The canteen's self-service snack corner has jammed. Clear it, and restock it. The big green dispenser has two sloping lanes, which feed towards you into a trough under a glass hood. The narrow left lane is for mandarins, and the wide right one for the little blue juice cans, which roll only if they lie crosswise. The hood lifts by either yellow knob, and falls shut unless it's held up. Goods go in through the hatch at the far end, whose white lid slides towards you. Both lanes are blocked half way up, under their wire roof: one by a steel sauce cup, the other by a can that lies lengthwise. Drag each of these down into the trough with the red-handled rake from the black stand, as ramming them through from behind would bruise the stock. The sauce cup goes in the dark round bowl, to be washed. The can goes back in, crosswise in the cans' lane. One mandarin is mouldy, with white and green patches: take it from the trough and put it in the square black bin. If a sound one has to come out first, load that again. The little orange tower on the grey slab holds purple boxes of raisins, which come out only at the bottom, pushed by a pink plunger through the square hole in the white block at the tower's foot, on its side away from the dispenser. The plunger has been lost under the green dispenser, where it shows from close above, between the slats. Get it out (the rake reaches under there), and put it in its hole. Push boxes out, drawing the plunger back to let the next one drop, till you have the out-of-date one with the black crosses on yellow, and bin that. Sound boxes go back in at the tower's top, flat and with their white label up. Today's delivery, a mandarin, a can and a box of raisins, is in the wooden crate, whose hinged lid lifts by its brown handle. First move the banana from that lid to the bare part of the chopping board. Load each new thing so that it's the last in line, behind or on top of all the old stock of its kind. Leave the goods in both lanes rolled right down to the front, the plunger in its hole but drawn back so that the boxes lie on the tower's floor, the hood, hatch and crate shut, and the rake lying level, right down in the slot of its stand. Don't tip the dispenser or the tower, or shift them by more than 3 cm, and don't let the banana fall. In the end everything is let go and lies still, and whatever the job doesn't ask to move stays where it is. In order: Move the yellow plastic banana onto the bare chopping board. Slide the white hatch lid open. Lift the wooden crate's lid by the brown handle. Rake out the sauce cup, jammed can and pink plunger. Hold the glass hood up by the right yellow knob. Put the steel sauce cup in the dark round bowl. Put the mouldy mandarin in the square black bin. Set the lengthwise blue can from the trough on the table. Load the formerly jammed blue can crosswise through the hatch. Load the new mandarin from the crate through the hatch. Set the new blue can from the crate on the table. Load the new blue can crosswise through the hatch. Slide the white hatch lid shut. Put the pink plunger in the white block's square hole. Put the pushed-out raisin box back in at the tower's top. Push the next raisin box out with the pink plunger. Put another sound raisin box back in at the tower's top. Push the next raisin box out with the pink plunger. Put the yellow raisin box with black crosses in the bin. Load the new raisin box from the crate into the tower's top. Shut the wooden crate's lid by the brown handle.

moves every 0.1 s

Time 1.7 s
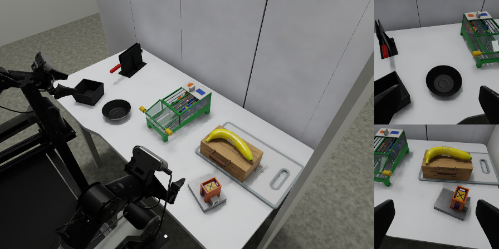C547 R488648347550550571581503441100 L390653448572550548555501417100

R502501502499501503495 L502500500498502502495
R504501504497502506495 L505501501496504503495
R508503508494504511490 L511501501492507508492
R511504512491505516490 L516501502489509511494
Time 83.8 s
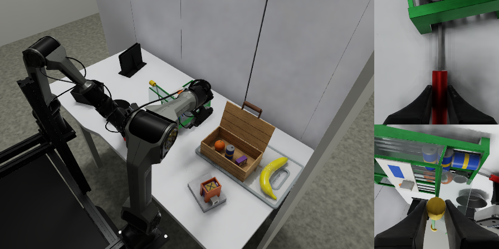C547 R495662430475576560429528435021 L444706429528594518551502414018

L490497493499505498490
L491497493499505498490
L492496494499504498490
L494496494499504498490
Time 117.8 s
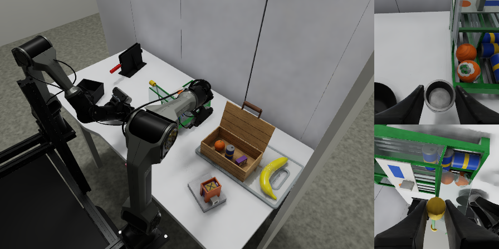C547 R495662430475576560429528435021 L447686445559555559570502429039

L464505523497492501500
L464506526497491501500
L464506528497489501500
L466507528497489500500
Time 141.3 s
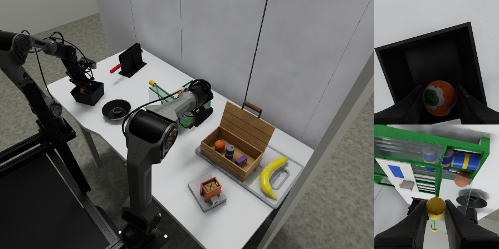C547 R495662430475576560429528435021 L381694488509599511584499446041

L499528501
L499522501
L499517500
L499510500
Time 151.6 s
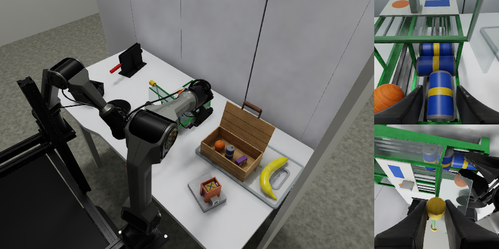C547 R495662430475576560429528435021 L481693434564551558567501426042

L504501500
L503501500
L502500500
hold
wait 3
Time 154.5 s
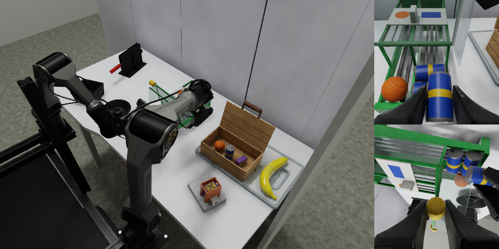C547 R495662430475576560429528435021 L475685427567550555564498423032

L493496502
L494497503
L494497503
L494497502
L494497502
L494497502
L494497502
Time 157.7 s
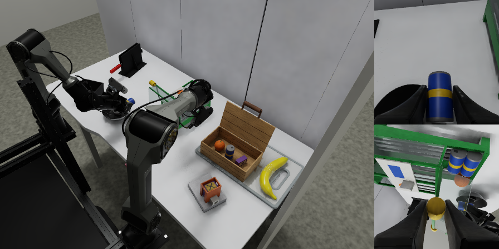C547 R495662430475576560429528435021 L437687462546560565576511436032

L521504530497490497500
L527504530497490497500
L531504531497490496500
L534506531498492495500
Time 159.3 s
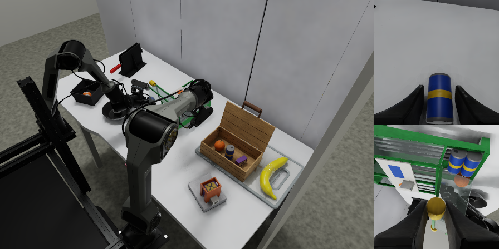C547 R495662430475576560429528435021 L456702481538558572589499454044

L502503503500500500511
L502504502
L503504502
L502504502
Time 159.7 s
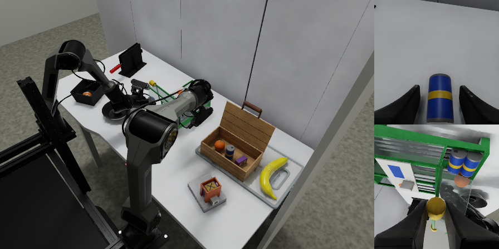C547 R495662430475576560429528435021 L456702481538558572589499454050

L500500498
L498497494
L493491487
L489486480
L488487481
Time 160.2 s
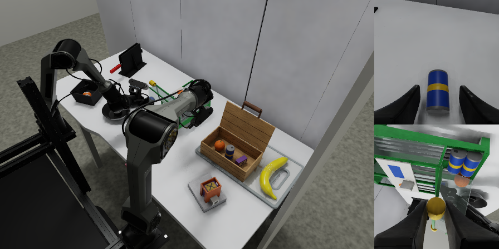C547 R495662430475576560429528435021 L454698477539558572589498454050

L489490485
L493496492
L496499497
L498501500
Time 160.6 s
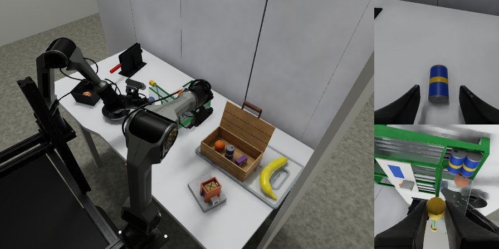C547 R495662430475576560429528435021 L453696474538558572589498454050

L498502500
L498502500
L498502500
L499502500
L499502500
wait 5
L500501501498503502507
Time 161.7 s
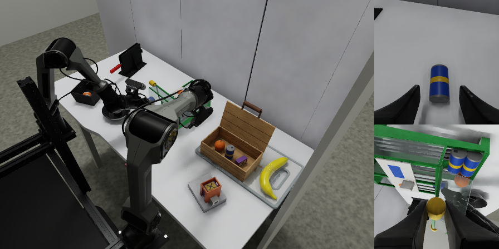C547 R495662430475576560429528435021 L452696474538558572589499454051

L500501501496506503507
L501500502494512504520
L502499503491517505517
L503499503491522506523
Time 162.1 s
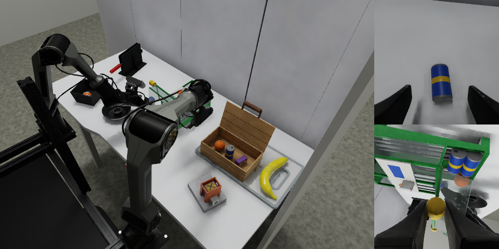C547 R495662430475576560429528435021 L452696475543564564583500444076

L504499502491524507515
L504499501492525507511
L504498501493526507500
L503498501494526507500
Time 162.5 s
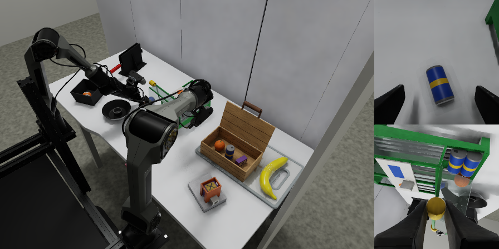C547 R495662430475576560429528435021 L452695477552572546566500425090

L502498500495526507500
L502497500496526506500
L504495500496526505500
R497501497 L505493501497526504500
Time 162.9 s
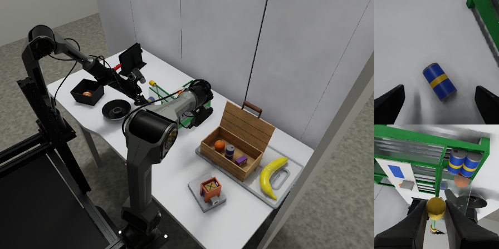C547 R495662430475576560429528435021 L452695478556578528544500410090

R494503494 L505493502498526505500
R487507488 L504493502499526505500
R481511483500501499500 L503493501499527505500
R479517481 L502495501499527505500
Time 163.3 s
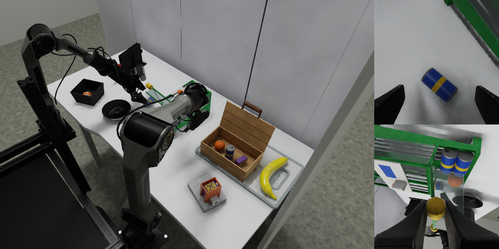C547 R491664426475576560429528435021 L453693480557581512519501402090

R479522481 L501497500499527505500
R483526484 L501499500499526506500
R486528487 L500499500499526506500
R490529492501500499500 L499499501499526506500
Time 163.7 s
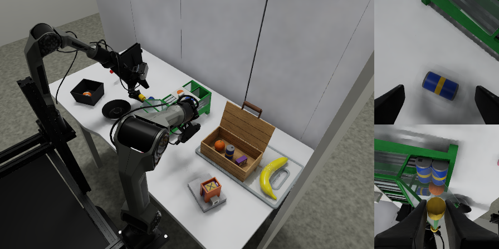C547 R484673420474577559429526434021 L454692481554584497491502400090

R494528495 L498499501499526506500
R497528497 L498499500500526506500
R499528499 L497499500500525506500
R501523501 L496499500500521505500
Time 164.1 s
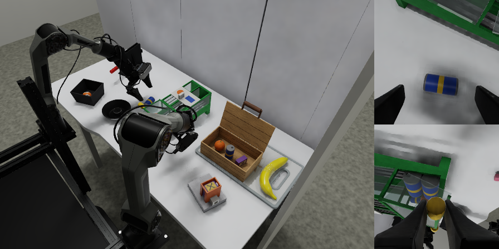C547 R483683419474576559429527435021 L454691482547587484464503407090

R502519502 L496499500499516505500
R502513503 L496500500498510504500
R502509502 L497501499498505503500
R502504501 L497501499498502502500
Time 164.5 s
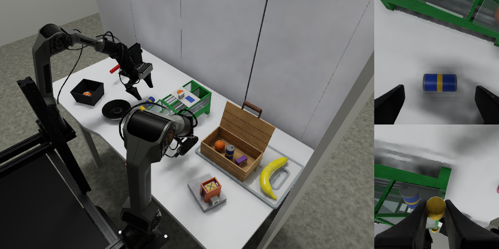C547 R483688419475576560430528435021 L454691482543588480455502411090

L497501500
L498501500
L497501500
R500500501500500500521 L497501500
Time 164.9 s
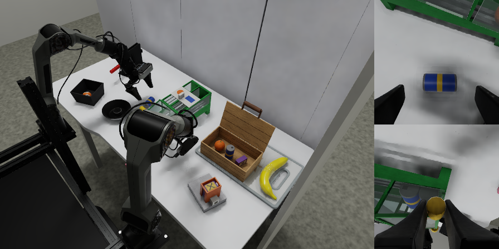C547 R483688420475576560430529435025 L454691482543588480455502411090

R500500501500500500521 L498500500
R500500501500501501512 L498501500
L498501500
L498500500
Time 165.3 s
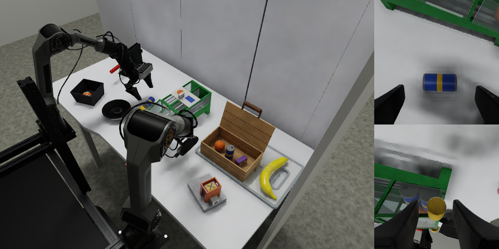C547 R483688420475576560430529435041 L454691482543588480455502411090

L498500500
L498500500
L498500500
L498500500
L498501500
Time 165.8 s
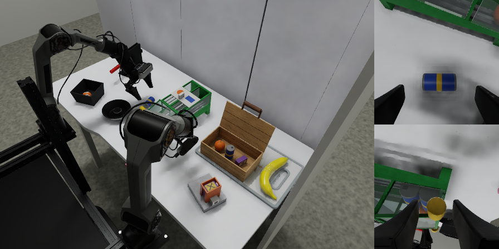C547 R483688420475576560430529435041 L454691482542588479454501411090

hold
R502495496
R503490493
R504485489
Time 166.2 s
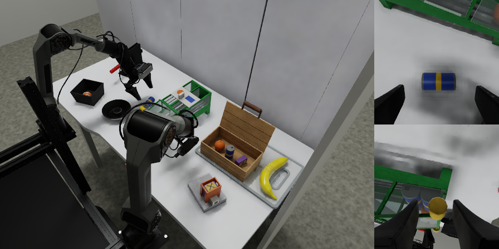C547 R484687419476576560428528436041 L454691482542588478454500411090

R503482487
R501483487
R500486488
R499489489
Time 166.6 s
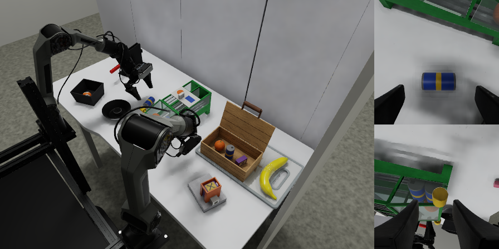C547 R486682416476576561428529436041 L454691482542588478454500411090

R498492491
R498493491
R498493490
R499492490
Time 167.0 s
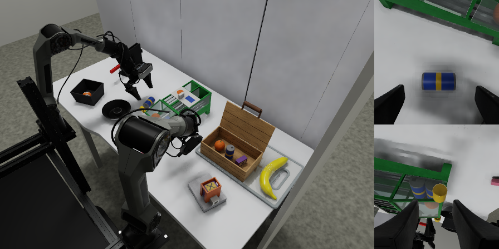C547 R487680415476576561429529436041 L454691482542588478454500411090

R498492490
R497495492
R497497494
R497498495
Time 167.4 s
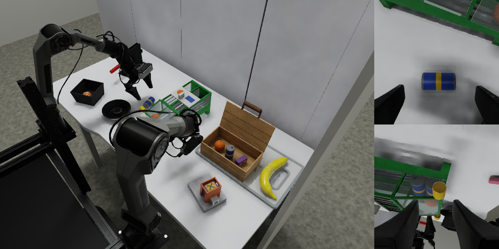C547 R487679414476576561428528436041 L454691482542588478454500411090

R497499495
R497498495
R497498496
R496498496
R496498496
R497498496
R497499496
R497498496
R496498496
R496499496
R497498496 L502503499500500500495
R497498496 L503507498500500500495
R497499496 L506514497500500500490
R496499496 L509517498500499499491
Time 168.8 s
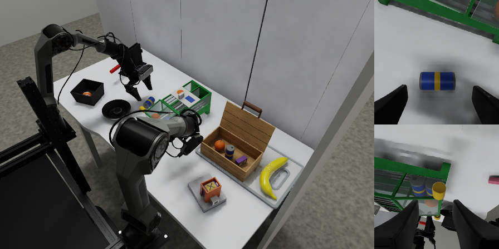C547 R487679413476576561428528436041 L454694482540589477453498412081

R497498496 L510517497500499499495
R497498496 L510514496
R496498496 L508512496
R497498496 L508511496
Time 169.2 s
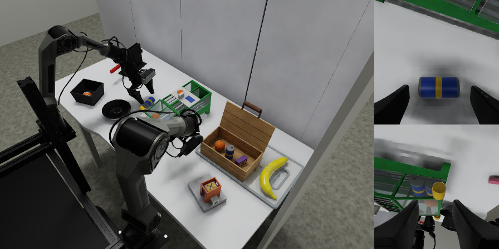C547 R487679413476576561428528436041 L456698481541588477454498411078

R497499496 L507510496
R497499496 L506509496
R496498496 L506508496
R496498496 L506509496
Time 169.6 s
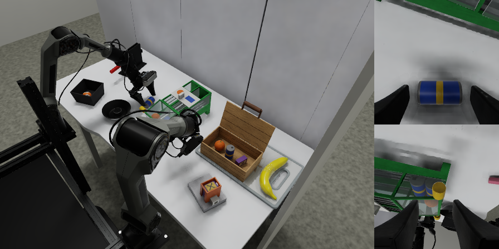C547 R487679413476576561428528436041 L457701481541588477454498411078

R497499496 L504507496
R497499496 L503504497
R497499496 L502502497
R497498496 L502502497
R497498496 L502502497
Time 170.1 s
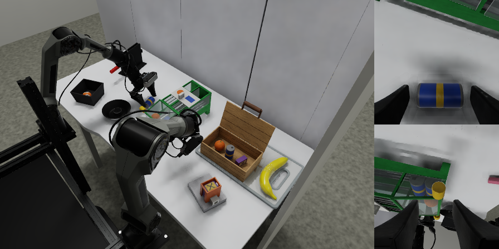C547 R487679413476576561429528436041 L458702480541588477454499411078

R497499496 L502502497
R497499497 L502502498
R497499497 L502502498
R498499497 L501502498
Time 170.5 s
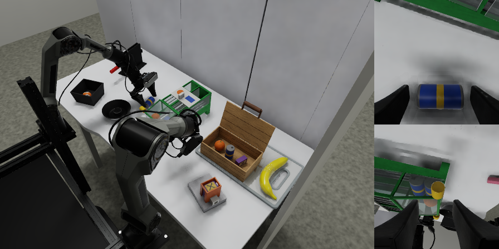C547 R487679413476576560429528436041 L458702480541588477454499411078

R498499497 L500502498
R498499497 L500502498
R498499498 L500502498
R498499498 L500502498
R498499498 L501502498
R498499498 L501501498
R498499498 L501501498
R498500498 L501501498
R498500498 L500501498
L500501498
L500501499
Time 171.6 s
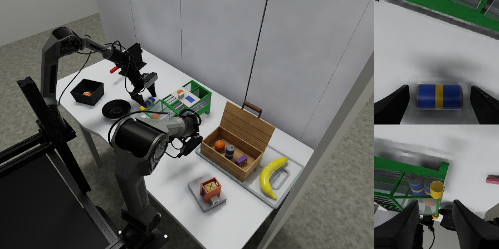C547 R487679413475576560429528436041 L458702480541588477454499411078

hold
hold
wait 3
L500501499500500500495
L501500499500500500495
